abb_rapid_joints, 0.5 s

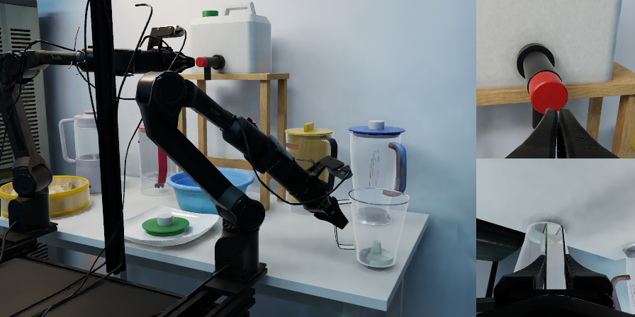R joints -35 50 -8 -60 13 71, 158 -449 101, 48 -55 -68, 77 64 2, 22. L joints -66 79 -72 -86 -52 84, 311 19 436, 97 -23 0, -23 -97 0, 0. Camera -817 -725 421, 87 46 -18, 47 -88 -1
T_ROB_R: MoveAbsJ [-35.1,50.0,-7.9,-59.6,13.5,71.3], vmax, fine, tool0;
T_ROB_R: g_MoveTo 22.4;
T_ROB_L: MoveAbsJ [-65.5,79.0,-72.4,-86.3,-51.9,84.0], vmax, fine, tool0;
T_ROB_L: g_MoveTo 0.0;

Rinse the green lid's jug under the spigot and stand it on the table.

T_ROB_R: MoveAbsJ [-35.2,50.9,-6.5,-64.4,13.7,76.0], vmax, fine, tool0;
T_ROB_R: g_MoveTo 0.0;
